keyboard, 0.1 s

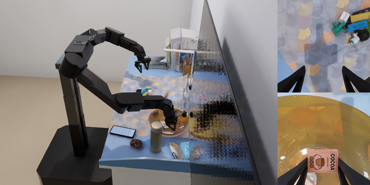R 233 1172 1318, 32 94 -10, -26 -2 -97, 53. L 44 1088 1913, 25 93 -27, -72 0 -69, 68. Camera 1217, 0 56 83, 100 0 0

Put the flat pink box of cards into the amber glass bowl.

R> f3 s1 x41
